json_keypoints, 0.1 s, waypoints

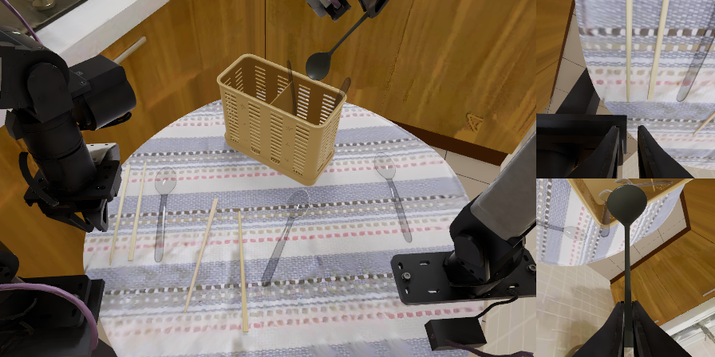R 272 -186 288, 31 -11 -94, 86 45 23, 6. L 95 204 80, -17 1 -98, 0 -100 -1, 15. Camera -191 -21 553, 59 -4 -80, -7 -100 0
{"right": {"points": [234.6, -173.0, 401.5, 260.4, -192.2, 285.1, 282.9, -180.3, 291.1]}, "left": {"points": [116.3, 202.8, 197.9, 95.3, 186.3, 79.6, 95.3, 221.0, 79.9]}}

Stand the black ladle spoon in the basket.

{"right": {"points": [232.7, -122.5, 343.5, 260.6, -163.6, 233.8, 278.0, -154.0, 236.4]}, "left": {"points": [116.7, 202.7, 198.0, 95.6, 186.8, 79.8, 95.6, 220.4, 80.0]}}
